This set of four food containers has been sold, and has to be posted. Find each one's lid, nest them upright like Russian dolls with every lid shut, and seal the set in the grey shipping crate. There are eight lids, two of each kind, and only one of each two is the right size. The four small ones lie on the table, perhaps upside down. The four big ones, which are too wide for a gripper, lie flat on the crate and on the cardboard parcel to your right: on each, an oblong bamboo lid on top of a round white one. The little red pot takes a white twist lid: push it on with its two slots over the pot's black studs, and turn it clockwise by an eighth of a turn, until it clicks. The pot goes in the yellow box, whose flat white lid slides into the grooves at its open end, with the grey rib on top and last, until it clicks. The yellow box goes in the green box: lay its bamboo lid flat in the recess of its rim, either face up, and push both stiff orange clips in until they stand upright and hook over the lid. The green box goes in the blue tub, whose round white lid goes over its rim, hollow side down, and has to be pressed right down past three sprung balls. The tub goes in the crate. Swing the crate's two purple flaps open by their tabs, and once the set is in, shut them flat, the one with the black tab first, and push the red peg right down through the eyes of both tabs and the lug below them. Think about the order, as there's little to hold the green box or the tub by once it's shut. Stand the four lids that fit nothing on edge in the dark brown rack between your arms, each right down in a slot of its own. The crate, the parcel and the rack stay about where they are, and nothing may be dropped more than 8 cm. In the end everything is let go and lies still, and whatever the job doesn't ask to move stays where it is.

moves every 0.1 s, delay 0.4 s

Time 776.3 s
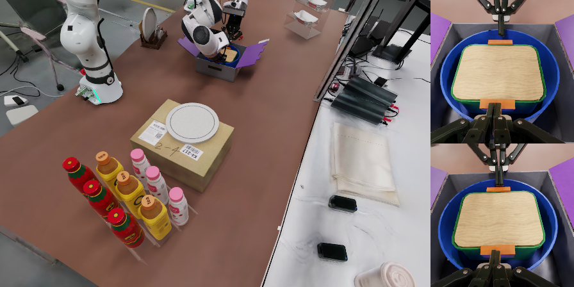C554 R514688530525571566594500465000e417556482 L529689565475571434406500535000e520556675

L501498501
hold
hold
hold
hold
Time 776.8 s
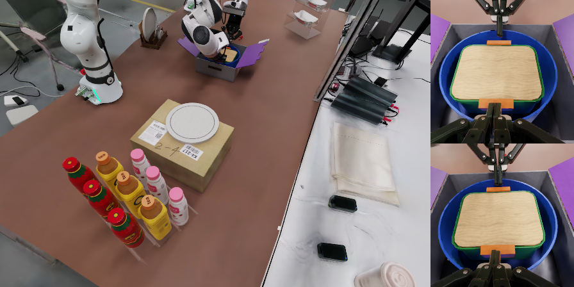C554 R514688530525571566594500465000e417556482 L529689566475570434406500535000e520555675

hold
R502502501 L500502498
R503504503 L500503496
R504505504 L499505494
R505506505 L499506493
R506506505 L498507491
R506506505 L498508490
R506506505 L497509488
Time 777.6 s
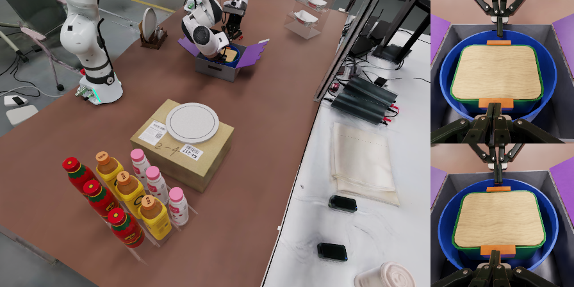C554 R514689530524571566594501465000e418556483 L529688566475570434406500535000e519555675

R505506506 L497509487
R505507507 L496510486
R505508507 L496511484
R505509507 L495511483
R504510508 L496511482
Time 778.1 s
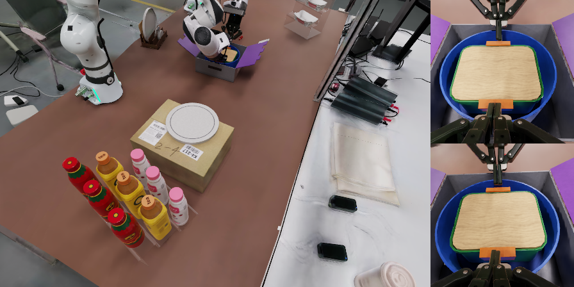C554 R515689532524570567594501465000e419557483 L529688566475570434407500535000e519555675

R503511506 L497510483
R503511505 L497510483
R502511504 L497510483
R502511503 L497510483
R502511503 L497510483
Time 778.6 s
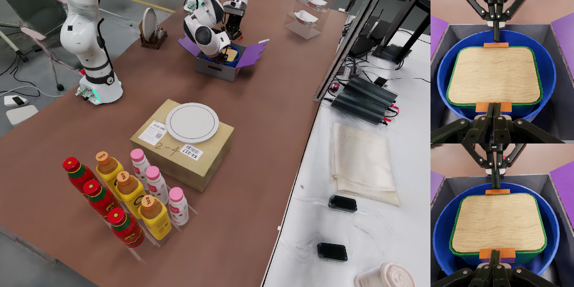C554 R515689533524570567594501465000e419557483 L528689565474570434407500536000e520555675

R502511503 L498510485
R501510503 L498511487
R501510504 L498511490
R501510504 L498511490
R501510504 L498511490
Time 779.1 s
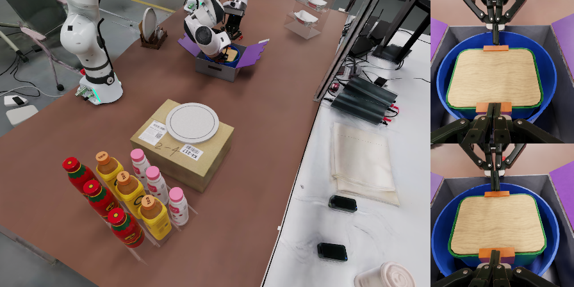C554 R516689534525570567594501465000e420558483 L528689564475570434407501536000e520556674

R501510504 L498511490
R501510504 L498511490
R501510504 L498511490
R500510504 L498511490
R500510504 L498511490
R500510504 L498511490
R500510504 L498511490
R500510504 L498511490
R500510504 L498511490
R498501497 L501502498
R496492490 L503494506
R494480483 L506483513
R492467477 L508473520
R489452466496502501514 L507459525505499500514
R483440458494504501505 L504448528509500499507
R478448451491507501515 L499452525513500497522
R474461448489510501500 L495462522516499495511
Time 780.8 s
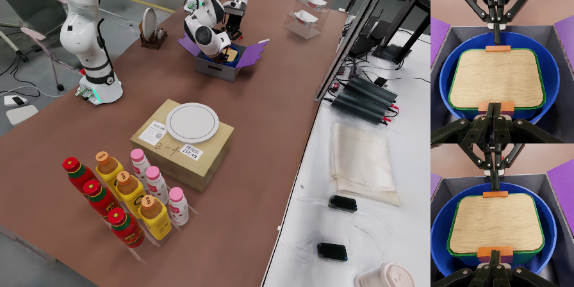C554 R517688532525570567593501464000e419557483 L529688564476571434406501535000e519555675

R474477450488510502509 L493475520517499495514
R475488449487511502511 L492485517518499495519
R478492448486512502511 L494490515519499495516
R480493452487511502511 L496493514518499495515
R481492452486512502509 L498492512520498494519
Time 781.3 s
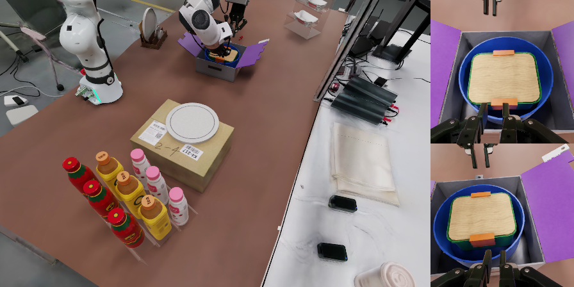C554 R517673516532576556588497453016e406550480 L532673568480581445407501536023e508548683

R481490450484514502507 L498489510521498493515
R483489461487511501507 L499489508517498495515
R482489463487512501506 L500488506518498494519
R482489460485514501505 L502490507521498493516
R482490459484516501508 L502491507525497491530
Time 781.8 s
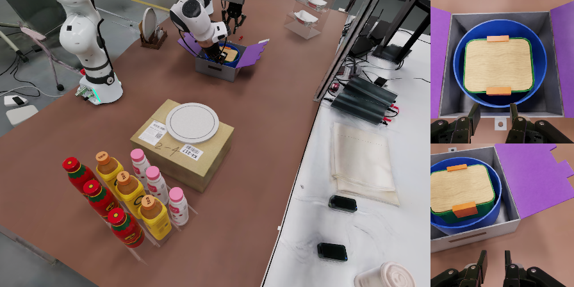C554 R515673500537585538580491441030e400548479 L531672570486592463407501538045e504547685

R482490468488512501500 L502494502518497494518
R482490472488511501500 L503496498518497494514
R484490478491508500500 L505502499513498496500
R485491476488511500500 L507504500509498497500
R485492480490508500500 L507504500505497498500
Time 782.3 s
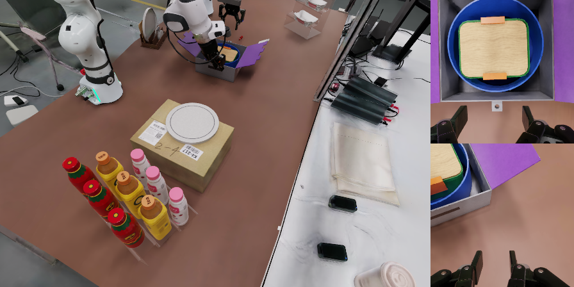C554 R514672485540591511567480429041e396546478 L529666573496599489407501538082e504547683

R484492474487512501500 L507504503504497498500
R483491469484515502500 L506502504504497498500
R484489464481518502500 L505500504504498498500
R488486463480519502506 L504500502503498498500
R492485462479519501506 L502500500
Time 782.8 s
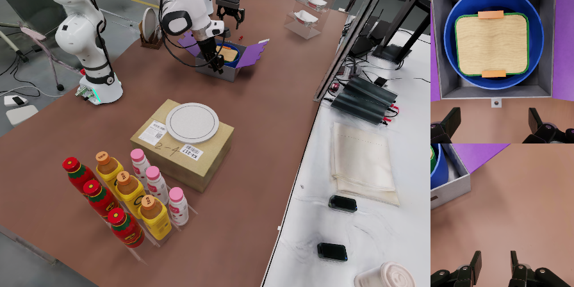C554 R513672480540592497559472424042e394546477 L529667571498600497408499538084e506549679

R493485463478519501506
R495487464478519501500
R496489466478519501500
R499492467478519501500
R501494469478519502500
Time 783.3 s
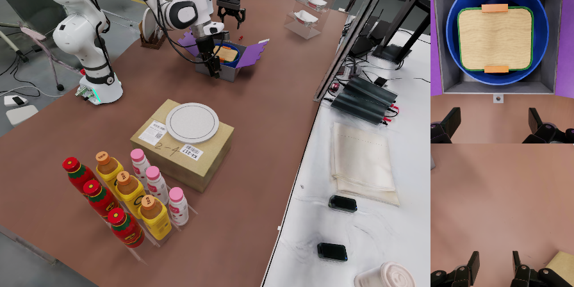C554 R509671469533590470542458420047e394546477 L531667572500600500407500536084e506549679

R502495471478519502500
R503494472478518502500
R503494472478518501500
R503492471477518501500
R504491471477518501500
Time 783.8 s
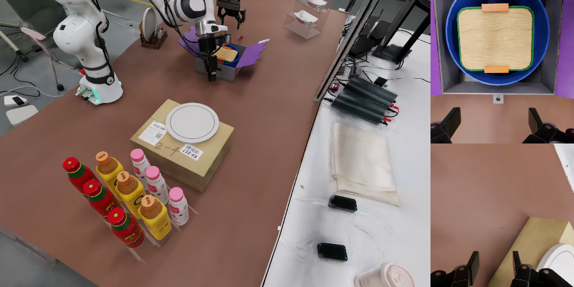C554 R506669459518579442523439424048e400548477 L531667572500600501407500536084e507550678

R504490471477519501500
R505490471477519501500
R505490470476518501500
R505489469476518501500
R505489470476518501500
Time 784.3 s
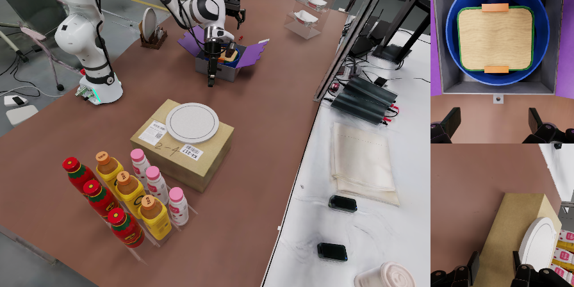C554 R504669450498563423508423437048e414554478 L531667572500600501407500536084e507550678

R505488470475518501500
R504490469475518501500
R504492470476517501500
R505493476481513501500
R504495481485508500500
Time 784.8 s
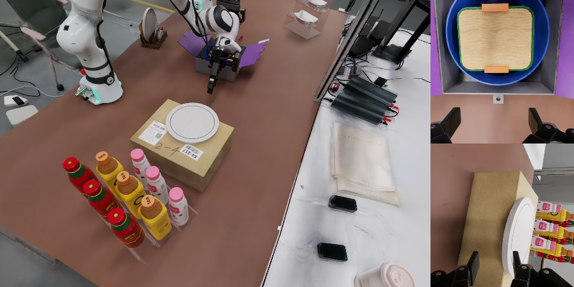C554 R502669441475543413497410456048e430566479 L531667572500600501407500536084e507550678

R503494486489505500500
R501491488490503500500
R501489489491502500500
R501488490492501500500
R501489490492501500500
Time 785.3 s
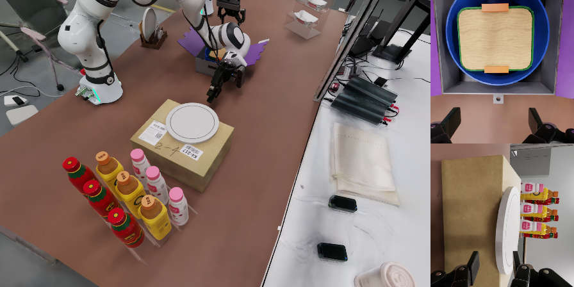C554 R502672433457526413493404474048e442580480 L531667572500600501407500536084e507550678

R500490490492501500500
R500490489492501500500
R500488491492500500500
R501486492493500499500
R502484494493500499500
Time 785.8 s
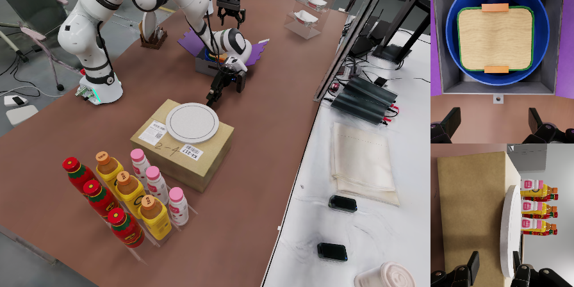C554 R501675431454523414493403478048e445584479 L531667572500600501407500536084e507550678

R503483494493499499500
R502482494494499500500
R502483494494499500500
R502485495495499500500
R502489497496499500500
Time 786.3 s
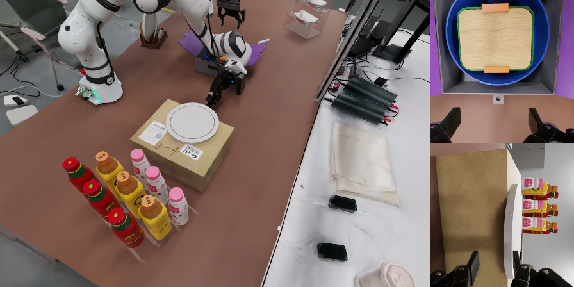C554 R501677430454522414492402479048e445585479 L531667572500600501407500536084e507550678

R501493499
R500496499
hold
hold
hold
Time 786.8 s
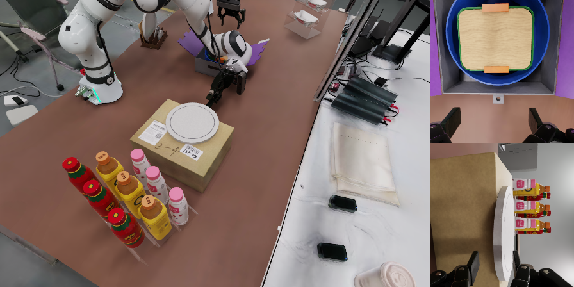C554 R501673429454518413492402484048e445585480 L531667572500600501407500536084e507550678

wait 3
R496500494
R492500489
R489501484
R488502482
R489503484
R491504485
R492504488502498499500
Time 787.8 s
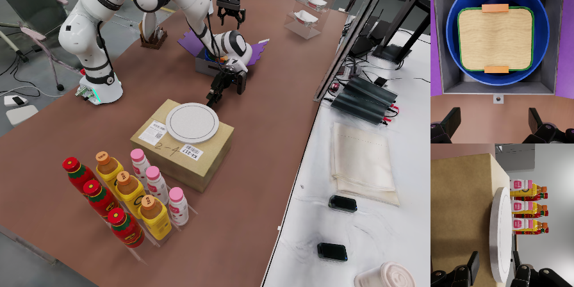C554 R501672427454516413492401486048e445585480 L531667572500600501407500536084e507550678

R493504489502498499500
R493504490502498499500
R493504490502499499500
R493504489502499499500
R495505491502499499500
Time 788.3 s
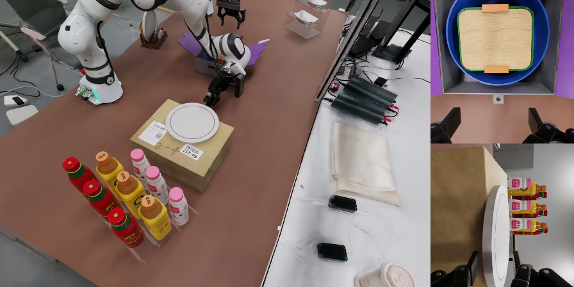C554 R498671423453515413493401486048e444583478 L531667572500600501407500536084e507550678

R496505493502498499500
R497505496502498499500
R498505497502498499500
R498504498502499499500
R498504498502499499500
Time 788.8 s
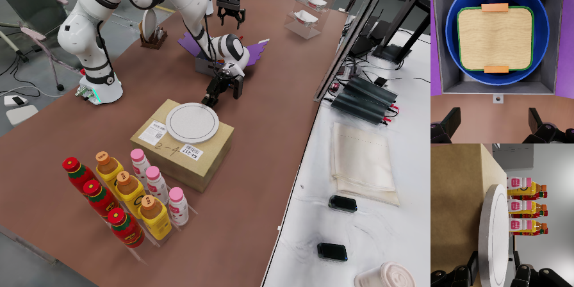C554 R496671420453515413493401486048e443582477 L531667572500600501407500536084e507550678

R498503498
R498502498502499499460
R499501499501500499460
R500500500501500499460
R500500501500500500469
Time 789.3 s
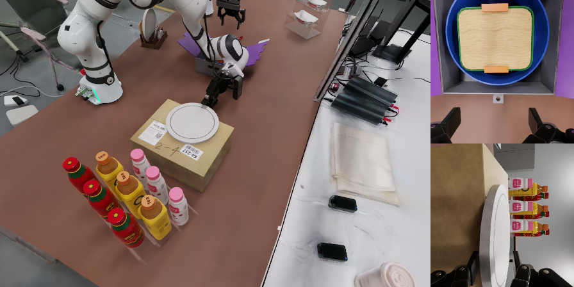C554 R496672419454516413493401485048e443581477 L531667572500600501407500536084e507550678

R500501502500500500484
R500502502500500500484
R500502502500500500484
R500501501
R500501501
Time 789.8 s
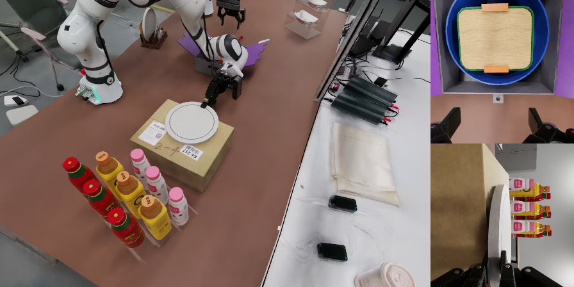C554 R496672419454517413492402484016e442580476 L531667572500600501407500536084e507550678

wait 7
R500492501
R500484501
R502472504
R504462506
R504451516501503501490
R504444525501506502486
R492447529501515502486
R482455531502522502486
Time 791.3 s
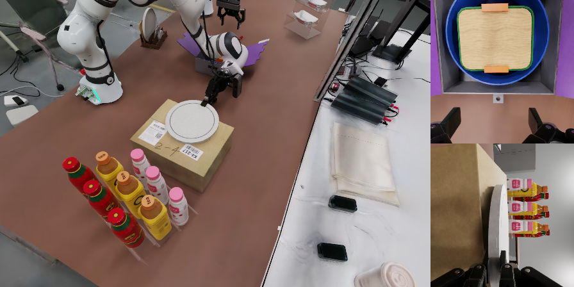C554 R496669420455517413491402485015e441578476 L531667572500600501407500536084e507550678

R475466529502526502490
R473474526502528503490
R476481526501529502490
R480487526500530501490
R486492528500531501490
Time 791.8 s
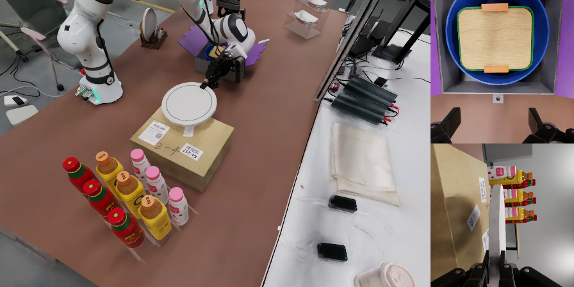C554 R493652428444518419487402487014e438574478 L531667572500600501407500536084e507550678

R490495529500531501490
R495497531500531500490
R497498532499531500490
R500499533499530500490
R501499534500530500490
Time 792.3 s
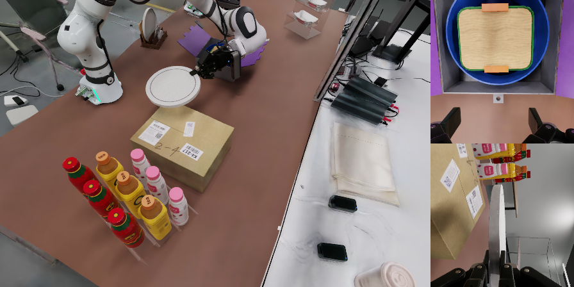C554 R483645437420519443484402490014e441578477 L531667572500600501407500536084e507550678

R503499535500530500490
R504499534500530500490
R506498534500529500490
R506498533500528500490
R507498533500528500490
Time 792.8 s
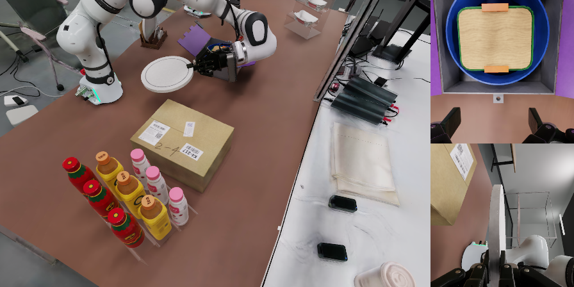C554 R479644448405519476481402497014e447588473 L531667572500600501407500536084e507550678

R506498534499528501490
R506497534500527501490
R504498533500527501490
R503499534500527500490
R501498535500528500490
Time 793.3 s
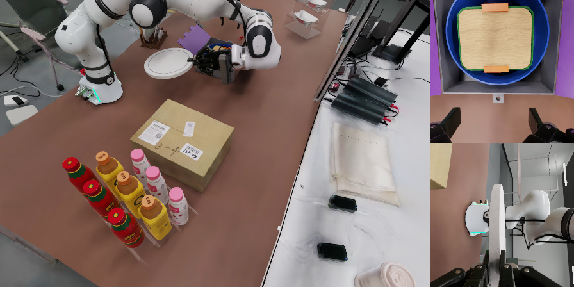C554 R480646460403521513480402505014e449594466 L531667572500600501407500536084e507550678

R499495536500528500490
R498494537500529500490e474452509
R498493537500529499490e471451511
R499494538500530499490
R500496539500529499490
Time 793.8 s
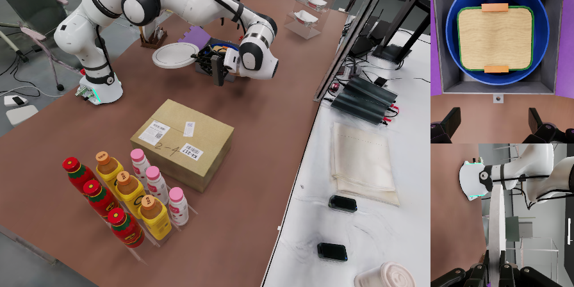C554 R483648472413521545483402512014e446589462 L531667572500600501407500536084e507550678

R500496540500530499490
R502497539500530499490
R503497538500530499490
R505497536500530499490
R508497535500530498490
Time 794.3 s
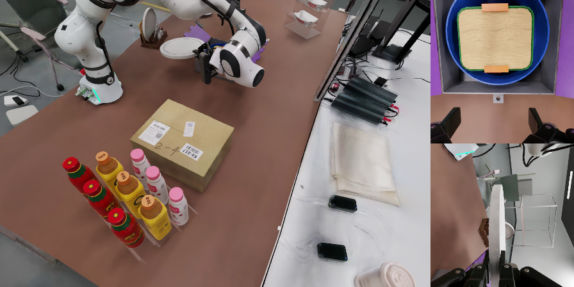C554 R485649483434521572488402518014e438576462 L531667572500600501407500536084e507550678

R511497533500531498490
R513498531500531498490
R516499529500531498490
R518500526500531498490
R524502523500530498490
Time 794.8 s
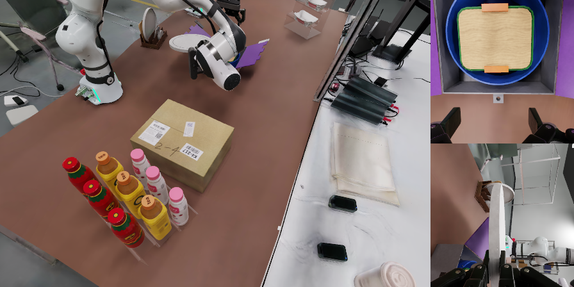C554 R488653496466522591496403522014e426563466 L531667572500600501407500536084e507550678

R528504521500530498490
R533506519500530497490
R536508518500530497490
R534511521500526497490
R530512523499521496490
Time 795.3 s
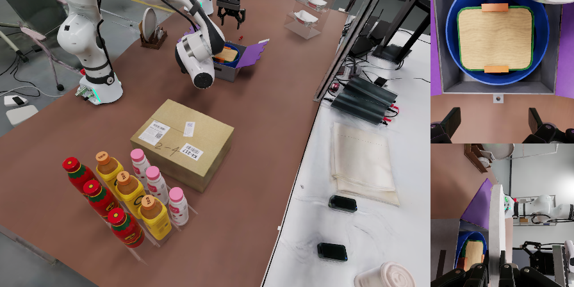C554 R494657505498524597503403524014e416555469 L531667572500600501407500536084e507550678

R522507517499514495490
R518506516499508494490
R518504513500505494490
R519505511500503494490
R517504507499503494490
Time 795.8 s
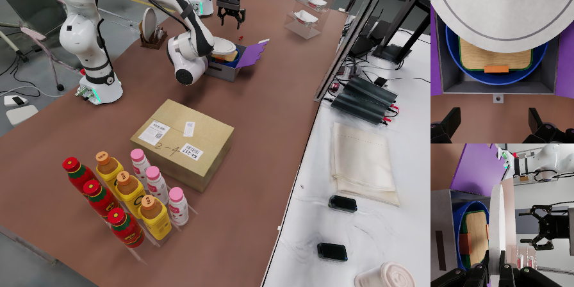C554 R504665514528525593513403522014e413553473 L531667572500600501407500536084e507550678

R518505507499502494490
R519504507499502494490
R520503507499502494490
R521503507499502494490
R521503507499502494490
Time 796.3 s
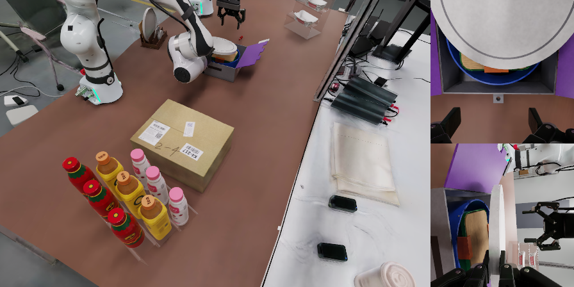C554 R506669520532524592514403521014e414554475 L531667572500600501407500536084e507550678

R521503506499502494490
R521504506499502494490
R520502504498502494490
R519500502498502494490
R519498501498501494490
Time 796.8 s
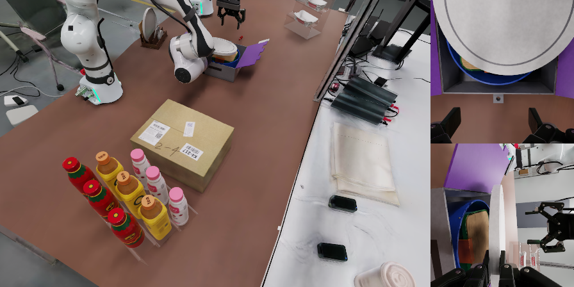C554 R506671523532524592514403521014e416555476 L531667572500600501407500536084e507550678

R519496500499502494490
R518496500499502494490
R515498499499501495490
R509500499499500497490
R505501498
